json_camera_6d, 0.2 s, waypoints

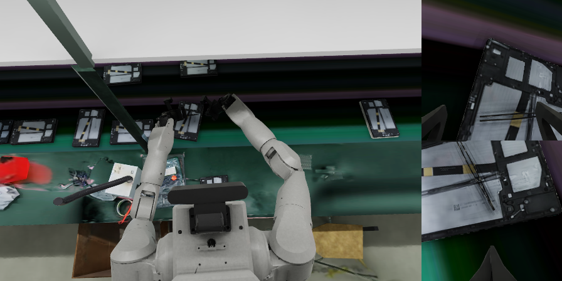R -24 -153 1404, -59 22 78, 34 -80 49, 0. L -190 -162 1405, 19 -33 92, 94 -21 -26, 87. Camera 1296, -2 -38 -93
{"right": {"position": [-0.024, -0.153, 1.404], "rotation": [-0.733, -0.551, -0.399, 0.340, -0.805, 0.486], "gripper": 0.000}, "left": {"position": [-0.190, -0.162, 1.405], "rotation": [-0.282, -0.919, -0.275, 0.942, -0.209, -0.264], "gripper": 0.087}}

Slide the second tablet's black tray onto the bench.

{"right": {"position": [-0.036, -0.143, 1.425], "rotation": [-0.707, -0.569, -0.420, 0.344, -0.796, 0.498], "gripper": 0.000}, "left": {"position": [-0.183, -0.160, 1.427], "rotation": [-0.313, -0.925, -0.217, 0.931, -0.253, -0.263], "gripper": 0.088}}
